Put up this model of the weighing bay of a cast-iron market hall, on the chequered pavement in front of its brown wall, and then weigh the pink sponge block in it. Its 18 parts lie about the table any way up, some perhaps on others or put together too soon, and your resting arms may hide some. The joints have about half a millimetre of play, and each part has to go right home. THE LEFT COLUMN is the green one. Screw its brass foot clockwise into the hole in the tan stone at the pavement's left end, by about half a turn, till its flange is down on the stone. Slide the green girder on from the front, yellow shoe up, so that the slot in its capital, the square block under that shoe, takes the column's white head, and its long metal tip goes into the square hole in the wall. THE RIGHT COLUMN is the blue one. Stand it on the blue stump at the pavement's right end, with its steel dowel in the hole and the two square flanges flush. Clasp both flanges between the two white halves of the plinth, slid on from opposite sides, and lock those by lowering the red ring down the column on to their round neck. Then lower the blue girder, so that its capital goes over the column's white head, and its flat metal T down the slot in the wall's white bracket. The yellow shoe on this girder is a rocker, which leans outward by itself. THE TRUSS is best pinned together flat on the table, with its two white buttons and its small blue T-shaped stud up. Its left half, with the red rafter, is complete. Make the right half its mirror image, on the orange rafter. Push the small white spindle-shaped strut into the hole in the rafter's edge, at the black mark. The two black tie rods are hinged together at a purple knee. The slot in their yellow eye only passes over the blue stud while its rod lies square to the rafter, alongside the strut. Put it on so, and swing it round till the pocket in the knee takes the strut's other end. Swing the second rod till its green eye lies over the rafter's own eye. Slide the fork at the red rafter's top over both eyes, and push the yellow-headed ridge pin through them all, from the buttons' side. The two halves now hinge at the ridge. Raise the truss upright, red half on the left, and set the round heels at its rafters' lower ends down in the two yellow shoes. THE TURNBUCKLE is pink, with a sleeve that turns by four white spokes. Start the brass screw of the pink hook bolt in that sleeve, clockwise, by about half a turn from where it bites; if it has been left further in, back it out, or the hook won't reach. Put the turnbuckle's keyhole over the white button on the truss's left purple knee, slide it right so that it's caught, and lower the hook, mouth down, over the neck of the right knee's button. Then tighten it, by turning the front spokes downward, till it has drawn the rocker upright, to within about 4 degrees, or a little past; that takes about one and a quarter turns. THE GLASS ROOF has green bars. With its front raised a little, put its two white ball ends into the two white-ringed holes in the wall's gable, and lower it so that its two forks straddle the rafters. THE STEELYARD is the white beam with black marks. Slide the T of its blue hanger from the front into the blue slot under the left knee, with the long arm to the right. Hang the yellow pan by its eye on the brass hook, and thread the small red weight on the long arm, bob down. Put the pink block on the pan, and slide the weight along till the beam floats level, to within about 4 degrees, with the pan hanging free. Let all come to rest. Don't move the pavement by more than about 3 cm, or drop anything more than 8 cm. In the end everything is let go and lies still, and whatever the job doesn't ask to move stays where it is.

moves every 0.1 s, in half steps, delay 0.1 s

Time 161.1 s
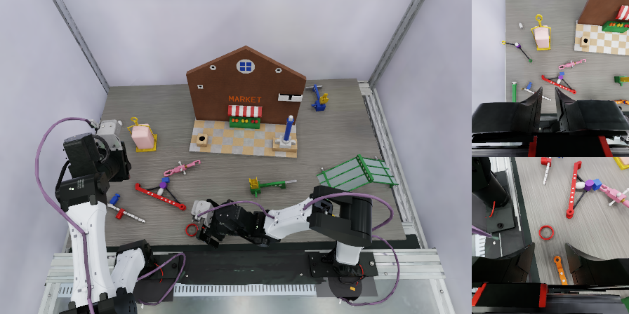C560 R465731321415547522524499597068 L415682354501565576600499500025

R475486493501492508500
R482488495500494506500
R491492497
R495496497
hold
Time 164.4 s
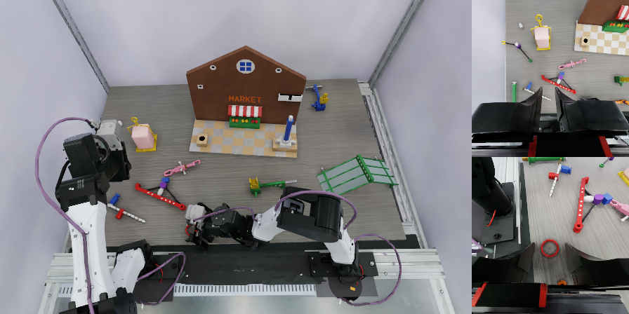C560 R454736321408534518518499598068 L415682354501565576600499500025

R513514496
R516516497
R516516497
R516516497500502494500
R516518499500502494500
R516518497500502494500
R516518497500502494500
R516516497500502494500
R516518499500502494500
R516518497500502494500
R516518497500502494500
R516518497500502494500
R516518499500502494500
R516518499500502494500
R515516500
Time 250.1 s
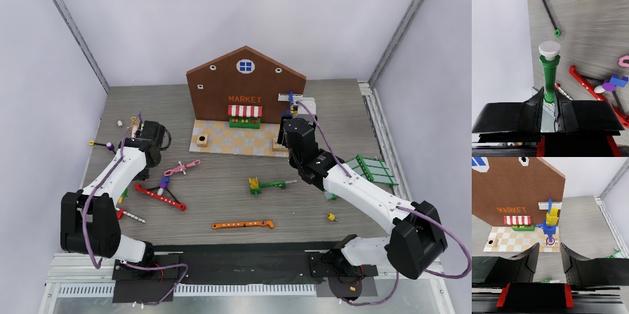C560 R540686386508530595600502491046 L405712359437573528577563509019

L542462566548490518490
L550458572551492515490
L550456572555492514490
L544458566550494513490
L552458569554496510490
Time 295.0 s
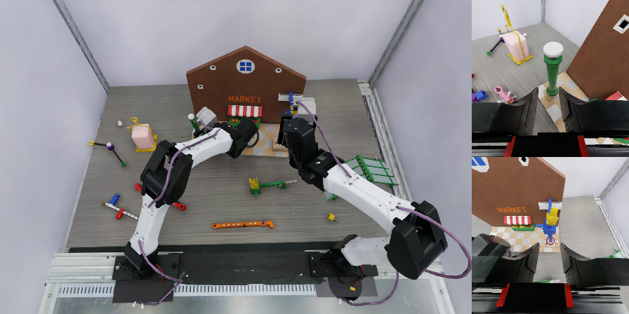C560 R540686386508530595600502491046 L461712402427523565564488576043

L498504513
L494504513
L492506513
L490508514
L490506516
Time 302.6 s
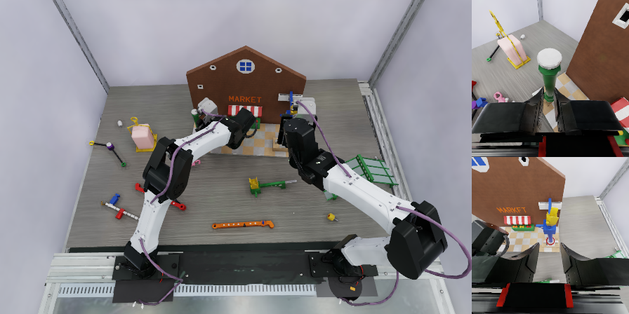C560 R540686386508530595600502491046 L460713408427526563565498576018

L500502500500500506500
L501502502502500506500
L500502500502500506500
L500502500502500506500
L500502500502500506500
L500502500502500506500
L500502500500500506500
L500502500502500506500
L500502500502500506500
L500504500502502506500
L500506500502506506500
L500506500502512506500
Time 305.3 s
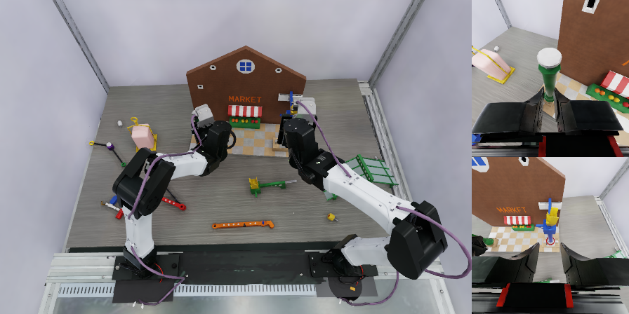C560 R540686386508530595600502491046 L461714409459523588590499543018

L509502501499540503500
L509502501499538503500
L509500501499538503500
L509502501501540502500
L510502499501540502500
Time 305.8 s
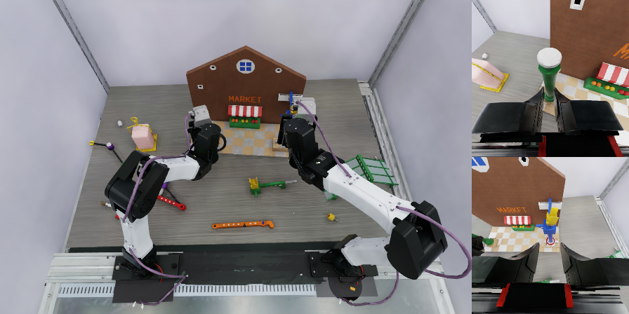C560 R540686386508530595600502491046 L461714409474524594596500527018

L510502499501540502500
L510502499501540502500
L510502497501540502500
L510502497503540501500
L510500497503540501500
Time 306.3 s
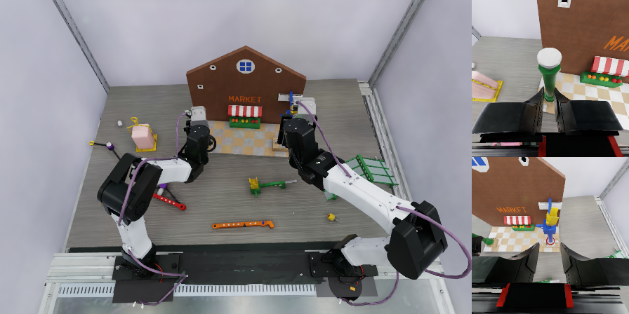C560 R540686386508530595600502491046 L462714409491525597600500509018

L510500497503540501500
L510502497503540501500
L509500495503540501500
L511502494503540501500
L510502493503540503500
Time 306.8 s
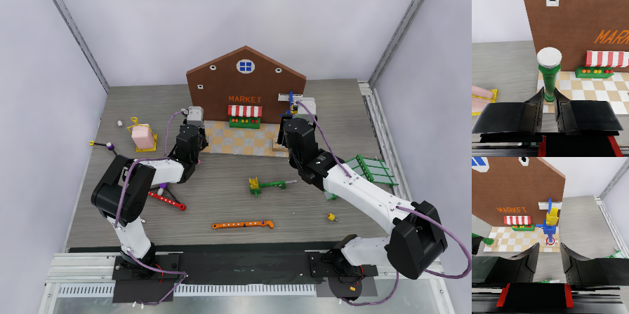C560 R540686386508530595600502491046 L462714410508525596600499492018

L510502493505540503500
L508500493505540503500
L508500493505540503500
L508500493505540503500
L508500493505540503500
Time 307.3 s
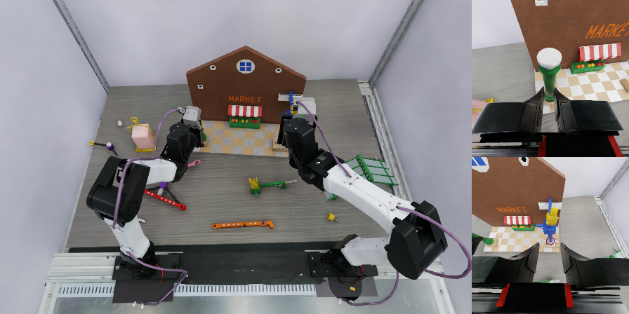C560 R540686386508530595600502491046 L462714409524526593597498475018

L510500493505540503500
L511500490506542504500
L511500490508542504500
L512502492505542503500
L512500492507540502500
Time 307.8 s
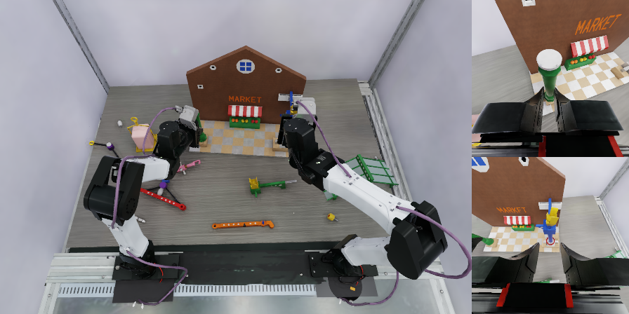C560 R540686386508530595600502491046 L463714409541526587591498458018

L513500494505540503500
L513500494505540503500
L511500494505540503500
L510500493507540502500
L510500493507540502500
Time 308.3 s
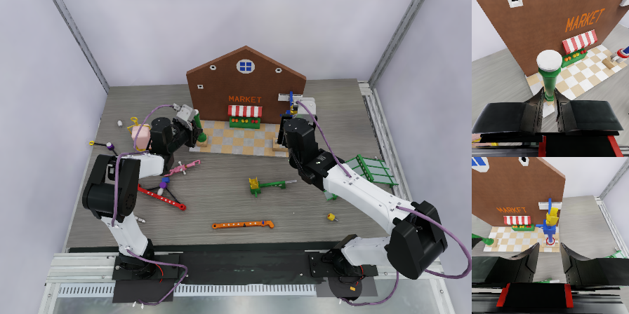C560 R540686386508530595600502491046 L463714409556526579582498443018

L510500493507540502500
L510500493507540502500
L510500493507540502500
L510500491506540500500
L510500491506540500500
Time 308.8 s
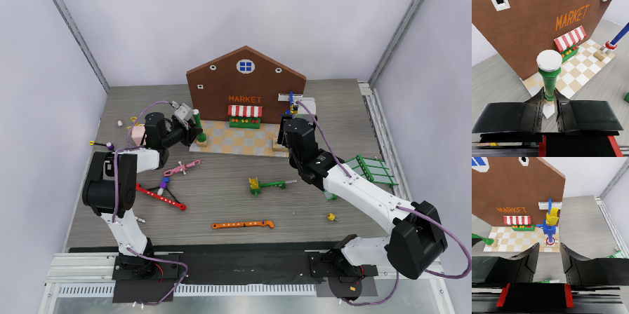C560 R540686386508530595600502491046 L463714409568526568571498430018

L510500491508540499500
L509500489508540499500
L509500489508540499500
L509502489508542499500
L508500487508542499500
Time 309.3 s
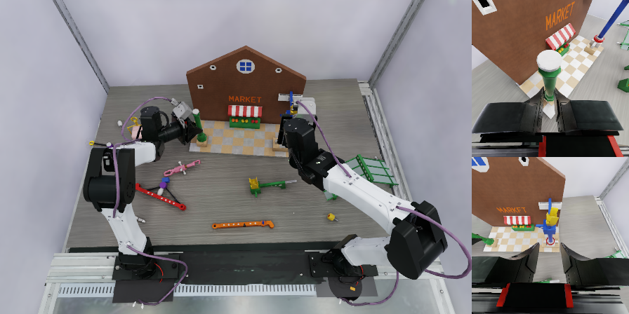C560 R540686386508530595600502491046 L464714409579526555558497419018

L508500487508542499500
L508500487508540498500
L506500487508540498500
L506500486507540496500
L506500486507540496500
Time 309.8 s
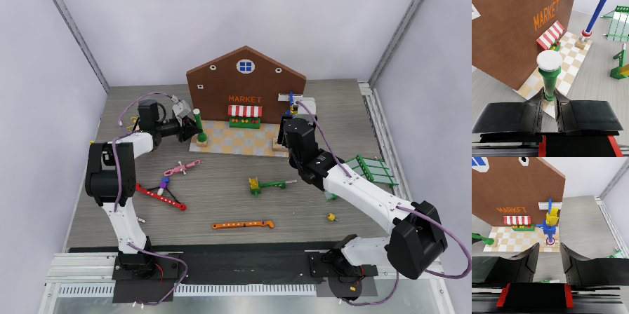C560 R540686386508530595600502491046 L464714408588527540542497409018

L506500486507538496500
L504500486506536494500
L503500484506536494500
L503500484506530492500
L503500484506526492500
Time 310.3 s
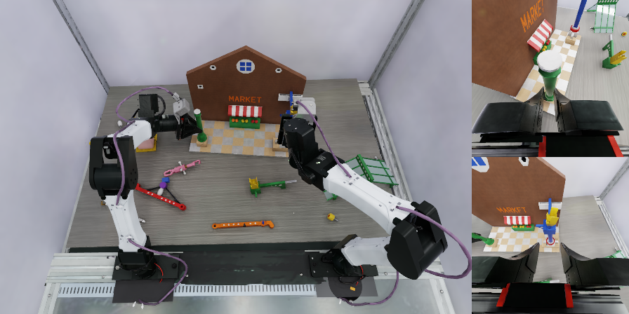C560 R540686386508530595600502491046 L464714408593528524526498403018

L504500486508518491500
L502498487505514490500
L503498489505512488500
L503498489503510489500
L503498491500508487500
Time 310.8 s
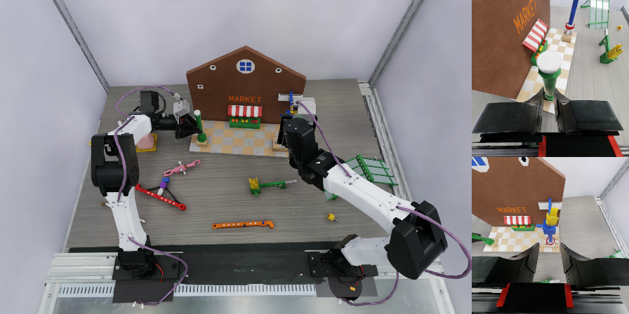C560 R540686386508530595600502491046 L464715407594529519520500402018

L501498491500508487500
L501498491500508487500
L503498491500508487500
L501498491500508487500
L501498491500508487500
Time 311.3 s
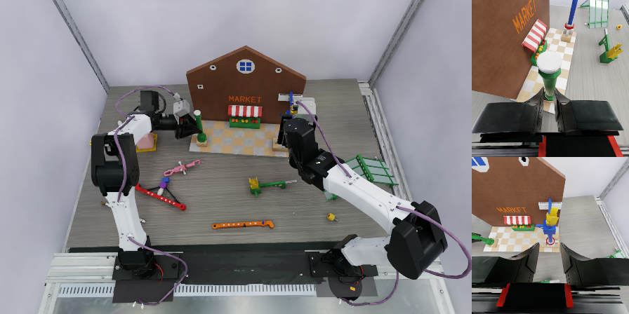C560 R540686386508530595600502491046 L465715407594529519519501402018

L501498491500508487500
L501498491500506487500
L501498491500506487500
L501498497500506487500
L499500504500506487500
L499500509500506487500
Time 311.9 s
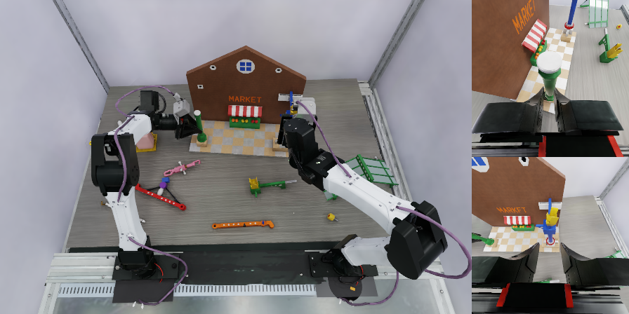C560 R540686386508530595600502491046 L465715407594529518519501402018

L497500511500506487500
L499500511503506489500
L499500509505506490500
L499500509506506492500
L501500508508506491500
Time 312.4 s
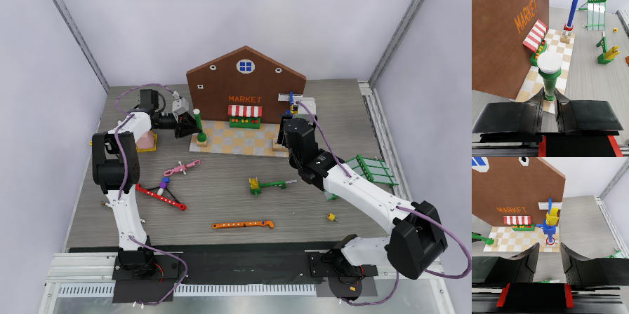C560 R540686386508530595600502491046 L464714408595528517518497402018

L501500508508504491500
L501500508508504491500
L501500508508504491500
L499500509508504491500
L499500509508504491500
L501500508508504491500
L501500508508504491500
L501500508508504491500
L499500509508504491500
L501500508508504491500
L501500508508504491500
L501500508508504491500
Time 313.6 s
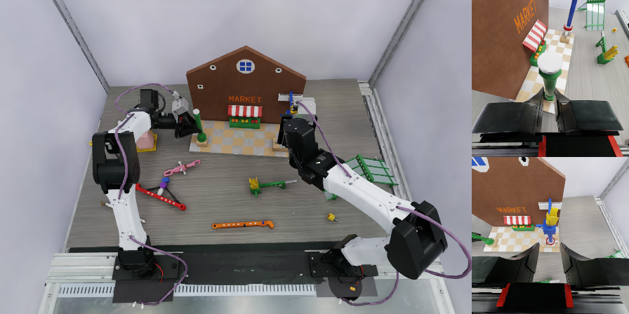C560 R540686386508530595600502491046 L464714408595528516518497402018

L499500504503502497524
L500500500500500500524
L500500500500500500519
L501496497
L504492494
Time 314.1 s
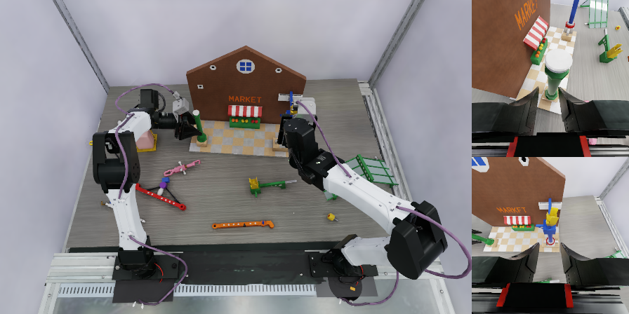C560 R540686386508530595600502491046 L464716409594530517519497402041

L504490494500504494500
L506490494500504494500
L506490494500504494500
L506490494500504494500
L506490494500504494500
L506488494500504494500
L506488494500504494500
L506490494500504494500
L506488494500504494500
L506488494500504494500
L506488494500504494500
L506490494500504494500
L497488490500488494500
L489486487500474494500
L480482483502460493500
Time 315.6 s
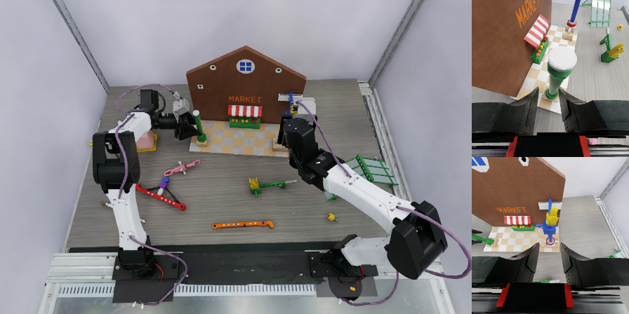C560 R540686386508530595600502491046 L463717408593531519521496402041

L472460498509450495500
L469446508513444496500
L466448507514442498500
L464452499514440498500
L462454491514440498500
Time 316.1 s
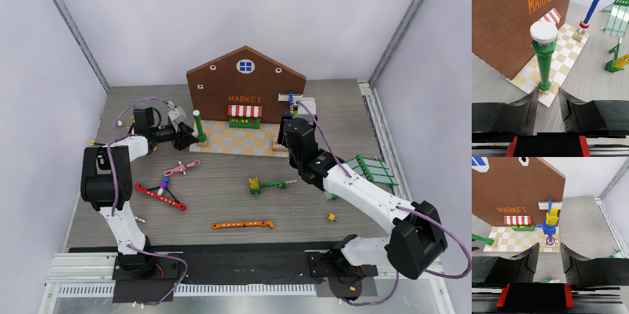C560 R540686386508530595600502491046 L459717402584532543548493412042

L469454489512440498500
L477454488508442499500
L494458494505442503500
L508464493501444504500
L513474494499442504500
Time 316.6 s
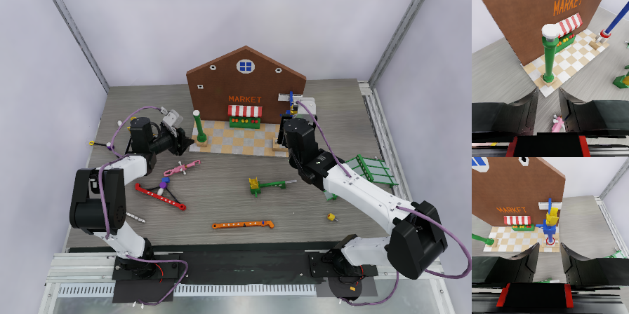C560 R540686386508530595600502491046 L455712398565534568574496432042

L508480493497438505500
L501486491497434503500
L498490488499432503500
L495492485501432502500
L493492483504432501500
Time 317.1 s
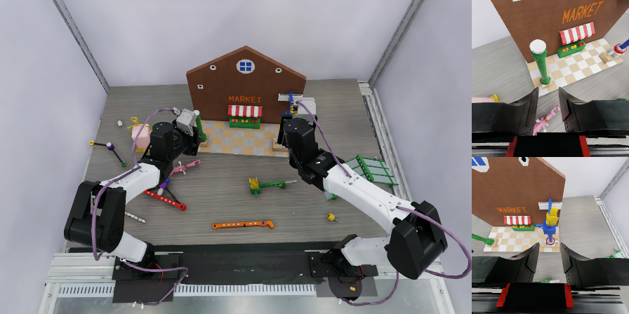C560 R540686386508530595600502491046 L462709396540538583590499457042

L484492488504446499500
L480490490508448498500
L478488490511452496500
L486484490513454496500
L498484486515458495500
